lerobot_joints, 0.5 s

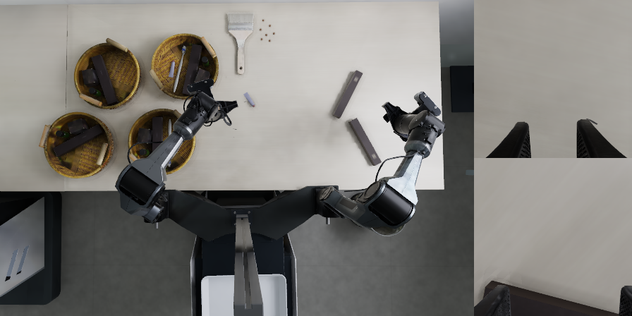R joints -39 91 -60 0 54 10, 250 -506 138, 18 -11 -98, -76 -65 -6, 56. L joints -35 106 -78 -1 62 -51, 302 80 130, 10 -5 -99, 25 -96 8, 24. Camera 110 2 1146, 4 1 -100, -3 -100 -1
{"right_j1.pos": -38.8, "right_j2.pos": 90.5, "right_j3.pos": -60.4, "right_j4.pos": 0.3, "right_j5.pos": 53.6, "right_j6.pos": 10.4, "right_grip.pos": 56, "left_j1.pos": -35.1, "left_j2.pos": 106.1, "left_j3.pos": -77.9, "left_j4.pos": -0.9, "left_j5.pos": 61.8, "left_j6.pos": -50.7, "left_grip.pos": 24}

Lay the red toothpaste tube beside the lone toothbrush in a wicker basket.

{"right_j1.pos": -27.3, "right_j2.pos": 94.6, "right_j3.pos": -63.0, "right_j4.pos": -0.2, "right_j5.pos": 57.9, "right_j6.pos": 13.5, "right_grip.pos": 56, "left_j1.pos": -40.0, "left_j2.pos": 120.9, "left_j3.pos": -96.9, "left_j4.pos": -1.8, "left_j5.pos": 62.9, "left_j6.pos": -65.3, "left_grip.pos": 25}
